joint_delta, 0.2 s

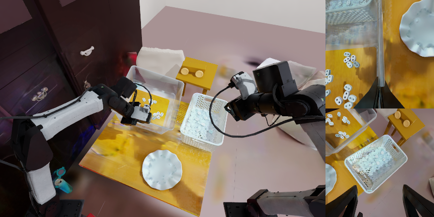R joints 30 76 105 -77 10 -9, 277 -274 381, 66 18 -73, 49 -84 23, 65. L joints -38 109 100 -54 20 66, 328 68 191, 12 -53 -84, -92 25 -29, 3. Camera -122 -9 812, 65 -2 -76, 1 -100 3

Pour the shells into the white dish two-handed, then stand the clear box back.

R567530536534544473499 L468417470553417534497
